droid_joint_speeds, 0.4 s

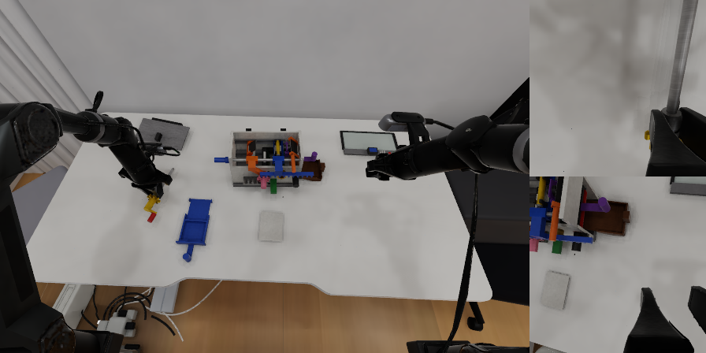R joints 1 96 -48 39 25 -43, 357 -247 202, 38 25 -89, 18 -96 -20, 35. L joints 5 133 -79 -8 45 20, 370 314 49, -14 -9 -99, -21 -97 12, 17. Camera 22 -2 684, 54 2 -84, 3 -100 0

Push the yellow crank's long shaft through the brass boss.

[0.43, -0.10, 0.23, 0.09, -0.43, -0.45, 0.65, -0.16, -0.14, 0.07, -0.23, 0.08, -0.71, 1.00]
